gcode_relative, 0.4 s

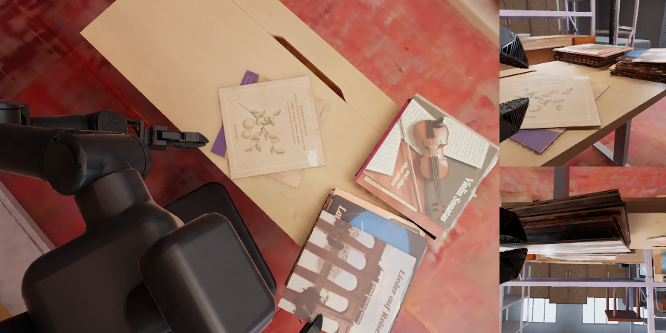R 215 -298 83, 93 34 -14, 13 5 99, 7. L 161 317 119, 83 -43 -35, -32 15 -94, 37. Camera 160 29 1232, 7 14 -99, 88 -47 0

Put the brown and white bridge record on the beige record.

T1 G91 G1 X-8.0 Y66.1 Z43.4 A2.1 B-5.2 C3.0 S0.0
T2 G91 G1 X-18.4 Y-34.8 Z13.2 A-4.1 B-7.4 C-3.5 S38.4
